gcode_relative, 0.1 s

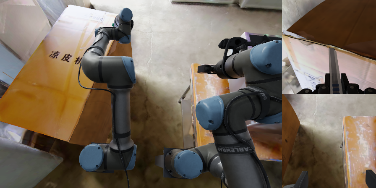R 376 -286 521, 47 -2 -88, -1 -100 1, 88. L 936 254 232, 50 38 -78, -86 21 -46, 20. Camera 10 6 1052, 41 1 -91, 7 -100 2

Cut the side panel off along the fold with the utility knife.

T2 G91 G1 X-18.5 Y3.0 Z2.0 A0.1 B0.9 C0.3 S0.4
